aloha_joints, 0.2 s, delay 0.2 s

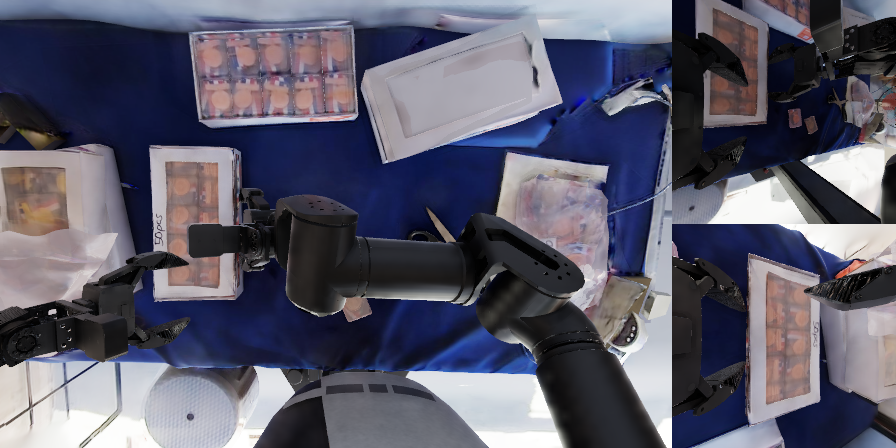R joints -45 -1 79 -96 -28 70 14, 265 228 35, 0 49 -87, 100 0 0, 92. L joints 7 119 -54 -128 28 -19 -17, 160 292 128, 0 -58 -82, -100 0 0, 92. Camera 331 39 783, -8 0 -100, 0 -100 0
[0.126, 2.080, -0.947, -2.240, 0.488, -0.335, -0.290, 1.00, -0.784, -0.009, 1.378, -1.676, -0.485, 1.223, 0.251, 1.00]

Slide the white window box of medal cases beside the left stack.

[0.126, 2.080, -0.946, -2.240, 0.488, -0.335, -0.290, 1.00, -0.792, -0.003, 1.392, -1.649, -0.544, 1.109, 0.207, 1.00]
